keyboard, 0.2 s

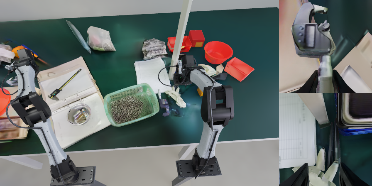R 222 795 630, -13 87 47, 99 10 8, 40. L -677 725 600, -66 73 19, 22 -5 97, 18. Camera 882, -2 82 57, 100 2 0

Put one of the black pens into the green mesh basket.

R> d1 w1 z2 L> a1 f1 x18
